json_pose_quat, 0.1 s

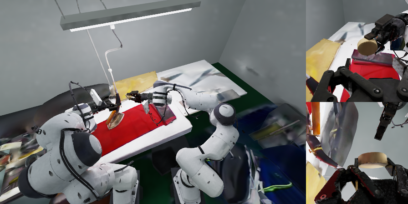R 557 180 348, 25 97 -8, -9 11 99, 60. L 508 253 368, 56 -77 -30, -81 -59 0, 88. Camera -108 -2 1089, 63 -1 -78, -5 -100 -3
{"right": {"position": [0.557, 0.180, 0.348], "rotation": [0.122, 0.051, 0.735, 0.666], "gripper": 0.060}, "left": {"position": [0.508, 0.253, 0.368], "rotation": [0.270, 0.717, -0.366, 0.528], "gripper": 0.088}}

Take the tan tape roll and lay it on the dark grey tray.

{"right": {"position": [0.555, 0.180, 0.345], "rotation": [0.119, 0.054, 0.735, 0.665], "gripper": 0.019}, "left": {"position": [0.507, 0.255, 0.368], "rotation": [0.268, 0.716, -0.364, 0.532]}}
